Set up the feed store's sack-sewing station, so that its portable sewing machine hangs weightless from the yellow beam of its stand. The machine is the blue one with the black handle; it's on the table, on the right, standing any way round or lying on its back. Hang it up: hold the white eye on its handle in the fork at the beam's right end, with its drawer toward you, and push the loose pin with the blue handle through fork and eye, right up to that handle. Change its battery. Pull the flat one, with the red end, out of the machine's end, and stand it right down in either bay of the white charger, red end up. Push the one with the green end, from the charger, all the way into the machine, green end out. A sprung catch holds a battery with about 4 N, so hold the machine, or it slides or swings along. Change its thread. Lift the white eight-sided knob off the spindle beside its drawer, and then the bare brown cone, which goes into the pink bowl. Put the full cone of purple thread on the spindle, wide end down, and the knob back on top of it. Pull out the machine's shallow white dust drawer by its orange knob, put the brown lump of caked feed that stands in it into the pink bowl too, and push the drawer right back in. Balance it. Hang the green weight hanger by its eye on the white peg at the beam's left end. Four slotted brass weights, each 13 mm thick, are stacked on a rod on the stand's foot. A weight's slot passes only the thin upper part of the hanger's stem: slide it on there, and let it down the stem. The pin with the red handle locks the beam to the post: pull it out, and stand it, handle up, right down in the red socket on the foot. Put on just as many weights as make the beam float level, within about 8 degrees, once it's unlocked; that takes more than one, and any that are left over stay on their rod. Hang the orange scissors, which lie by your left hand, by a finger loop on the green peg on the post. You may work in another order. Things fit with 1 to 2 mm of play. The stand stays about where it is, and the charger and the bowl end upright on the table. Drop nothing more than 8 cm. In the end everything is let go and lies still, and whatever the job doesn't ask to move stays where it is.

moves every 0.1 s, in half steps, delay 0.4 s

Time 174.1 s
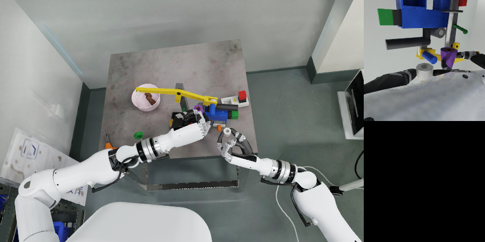C562 R510686332462497592408499462021e577690238 L487680347535530589593495465032e375670287

hold
hold
hold
hold
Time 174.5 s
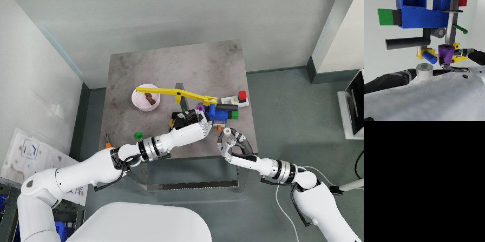C562 R510686332462497592408499462021e577690238 L488682348536530589593495464032e376670287

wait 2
L498504500
L496508500
L496514500
L496514500
L496516500
L498514500
L500510500
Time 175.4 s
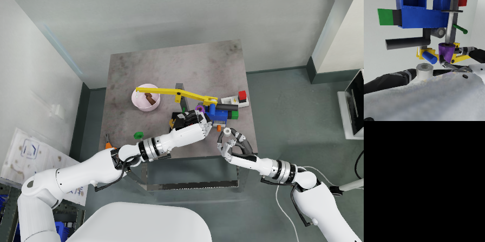C562 R510686332462497592408499462021e577690238 L488683348536530588593495464032e376671287

L500506500
L498504500
L498504500
hold
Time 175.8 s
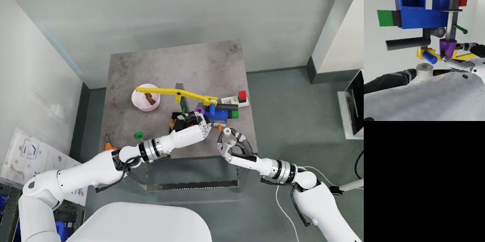C562 R510686332462497592408499462021e577690238 L487685348536529589593495464032e376672286

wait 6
L498516500
L498528500
L500538500
L504524500
L504512500
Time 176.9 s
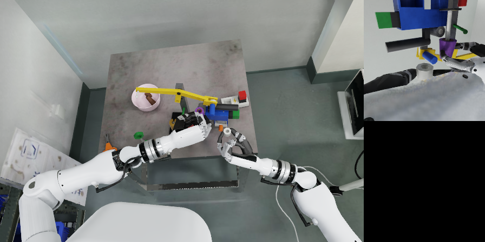C562 R510686332462497592408499462021e577690238 L487686348536529589593495464032e376672286

L504512500
L506510499
L506514499
L504504500
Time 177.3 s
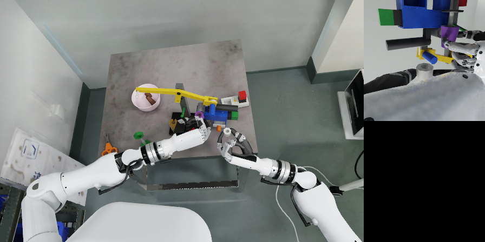C562 R510686332462497592408499462021e577690238 L486693349535531588593496464032e377675285

L504502500
L504504500
L506508499
L506506499
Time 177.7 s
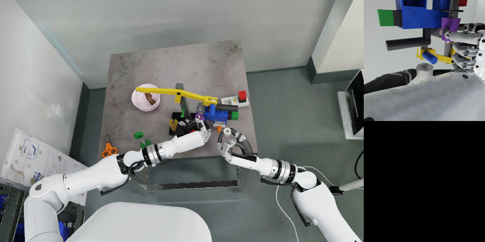C562 R510686332462497592408499462021e577690238 L486696349535531588593496464032e377677285

L506500499
hold
hold
hold
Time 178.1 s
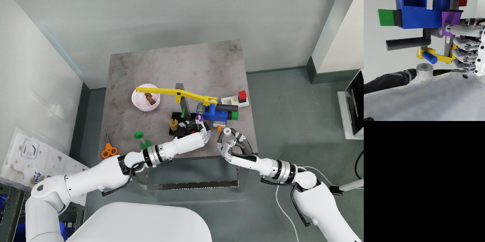C562 R510686332462497592408499462021e577690238 L487699349535530588593496464032e378678285

hold
L502498500500500498518
L502498500500500498518
L500498500500500500516
L500496500500500500505
L500496500
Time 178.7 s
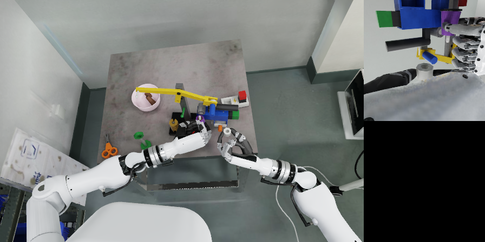C562 R510686332462497592408499462021e577690238 L487699349536530588593495464032e378678285

hold
hold
hold
hold
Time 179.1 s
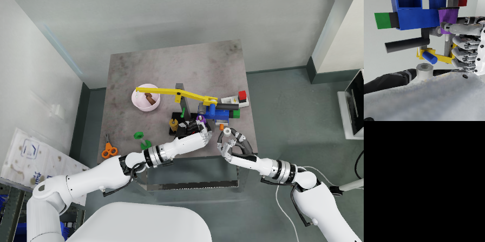C562 R510686332462497592408499462021e577690238 L487699348536530588593495464040e378678285

hold
hold
hold
hold
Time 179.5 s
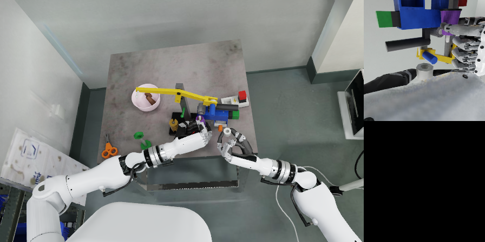C562 R510686332462497592408499462021e577690238 L487699348536530588593495464041e378678285

hold
hold
hold
hold
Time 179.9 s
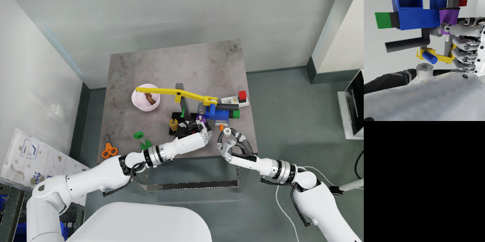C562 R510686332462497592408499462021e577690238 L487699348536530588593495464041e378678285

hold
hold
hold
hold
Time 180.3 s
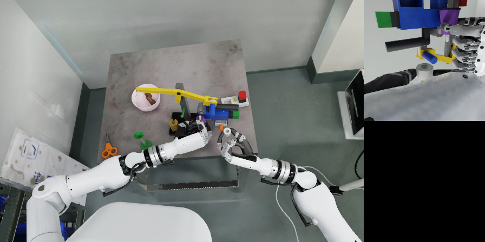C562 R510686332462497592408499462021e577690238 L487699348536530588593495464041e378678285

hold
hold
hold
hold
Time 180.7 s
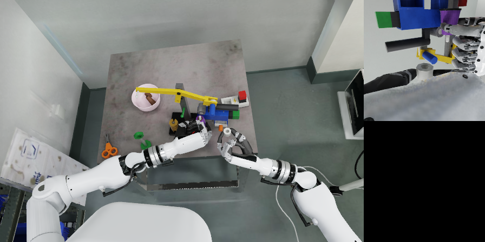C562 R510686332462497592408499462021e577690238 L487699348536530588593495464041e378678285

hold
hold
hold
hold
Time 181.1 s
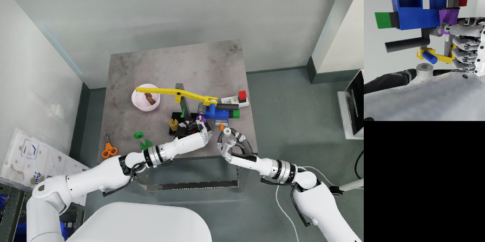C562 R510686332462497592408499462021e577690238 L487699348536530588593495464041e378678285

hold
hold
hold
hold
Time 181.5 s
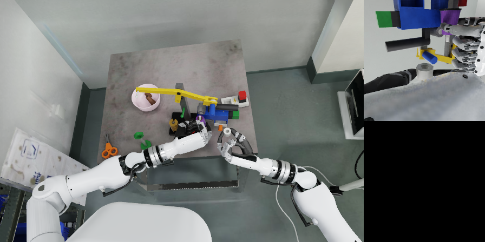C562 R510686332462497592408499462021e577690238 L487699348536530588593495464041e378678285

hold
hold
hold
hold
hold
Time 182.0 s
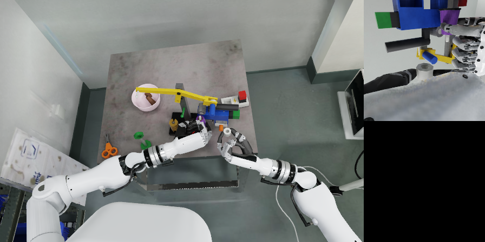C562 R510686332462497592408499462021e577690238 L487699348536530588593495464041e377678284

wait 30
L492494481
L484488461
L471490459497494486500
L462494466491486475500
L453500477485482469496
L450500483485482469500
R489496507 L449502489485482469500
R475492515 L449504491483482470500
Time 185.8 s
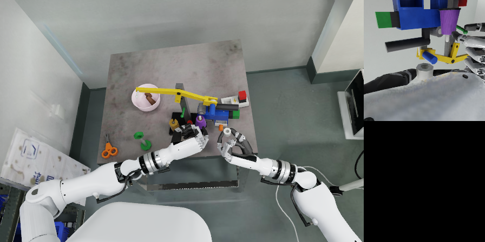C562 R510686332462497592408499462021e577690238 L482695342534529590594485469041e373680280

R451492511 L453504493483484472500
R432496507 L459504494485486475500
R434498501e467530514 L467502495488488481500
R434498503e463534516 L468502497486488481500
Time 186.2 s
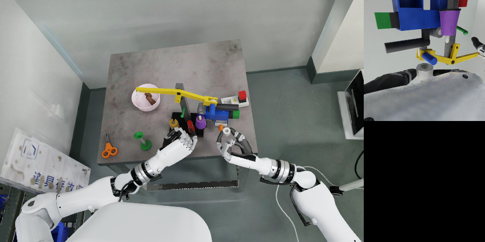C562 R508686334462497592408499462021e575691239 L472694340529531590591462484041e368684273

R428504504500500504490 L466500498486488479500
R434502503 L470502497488488481500
R452496517 L466502498486486479495e495520470
R465492530502498504490 L459500496481484474495
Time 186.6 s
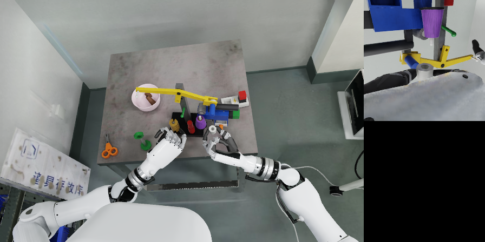C562 R498686335462497592407500462021e571695242 L465694339526535590586449495041e366687268

R489486551 L457502494479484470500
R509484563 L457502496479484472500
R518490554 L457502496477484472500
R516496537 L459502496477484472500e500526458
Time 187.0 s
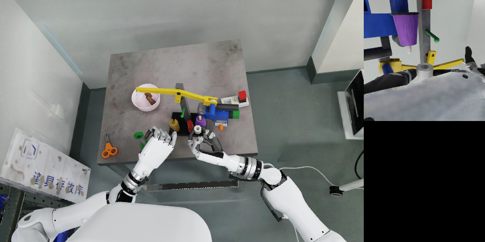C562 R487687338462496592407498462021e564699247 L457693339523541588575434511037e364690263

R508500517 L459504496477484472500e503532453
R503496508 L461508496475484472500
R500496500 L464506498475484472494
L466502498477484472494e509526467
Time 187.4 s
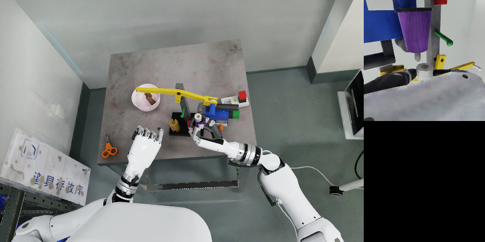C562 R489686347462495592408498461021e560698254 L449693339522549584560425528037e363692258

L468504497477486472500e514532460
L467510495475486471500
L470508497475486472500
L472506497475486472500
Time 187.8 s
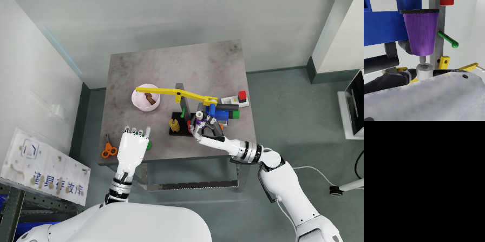C562 R489686349462495592408498461021e559698255 L440694340524560577539422549031e363696251

L474506499475488472500e527534471
L476508499475488472500e535542466
L474514499473488469500
L478514498475488471500
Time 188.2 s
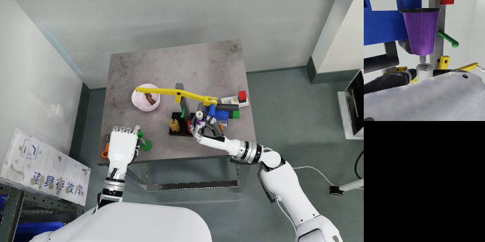C562 R489686349462495592408498461021e559698255 L434695339528567568520426564031e365700247

L478512500475488472500e535528488
L484514502475490472500e547536487
L486516501475490469500
L488520501475490471500
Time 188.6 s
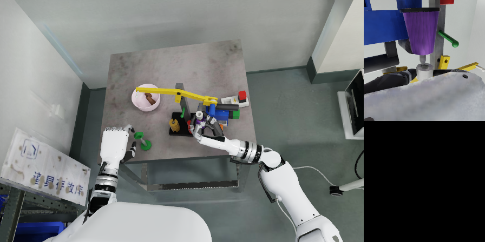C562 R489686349462495592408498461021e560698255 L428698339538573557498439579031e371706243

L488522503475490471500e542524502
L490522505475492471500e552528500
L497528506475492469500
L499530506475492471500
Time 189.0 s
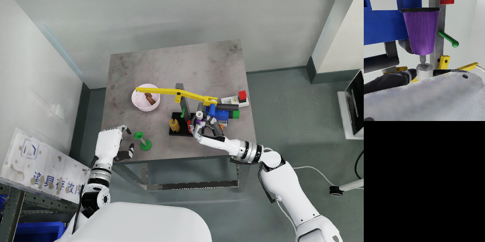C562 R489686349462495592408498461021e560698255 L425702339550574545483457589031e377710243

L503530508477492472500
L507526507481494476500e557520506
L509522505486494479500e562522501
L511518505488494483500
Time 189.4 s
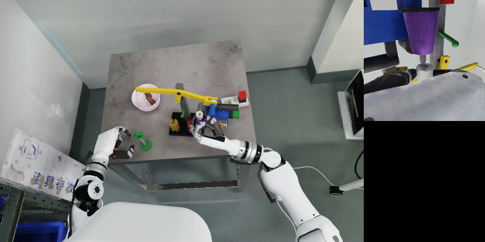C562 R489686349462495592408498461021e560698255 L424708340563570535471479594031e385714243

L509514505491498489500
L507512505493498491500
L506512503493498491500e538510502
L508512503493498491500e542510502
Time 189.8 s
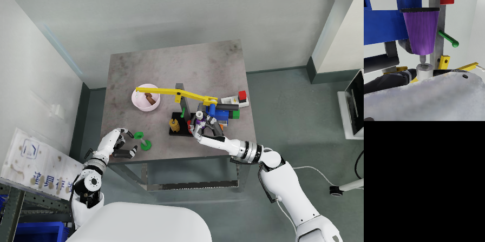C562 R489686349462495592408498461021e560698255 L425712341571564530466494594031e392716245

L511510505495498488500
L506508503495498494500
L502504502
hold
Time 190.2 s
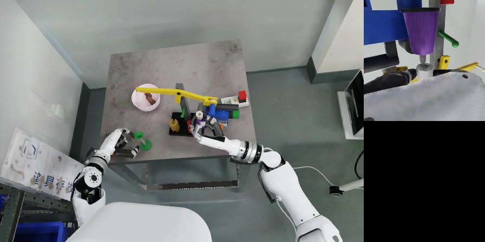C562 R489686349462495592408498461021e560698255 L426715341575561527465501594031e396717246

hold
hold
hold
hold
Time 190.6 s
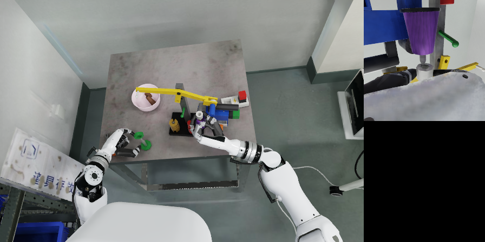C562 R489686349462495592408498461021e560698255 L427715342576559527465503593031e399718246

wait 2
R498502504502500496490
R499506506501500492490
R499510506
R500514502
R500512500
R498512500
R496516500
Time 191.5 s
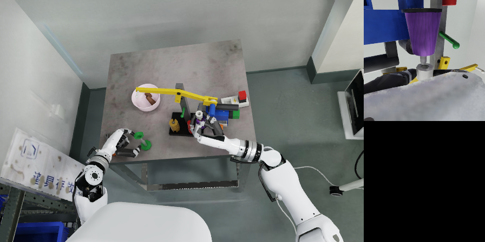C562 R489686349461495592408501461021e560697256 L427715342576559527464503593031e399718246

R496516498
R496512498
R498508498
R498506498
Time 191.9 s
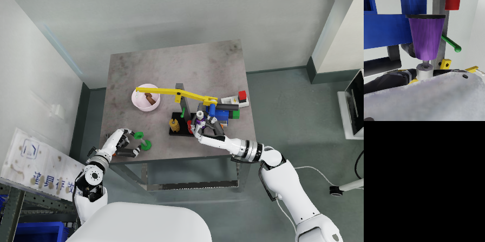C562 R490688350462495592408502462021e559697256 L427715342576559527464503593031e399718246

R498506498
R498506498
R498504500
hold
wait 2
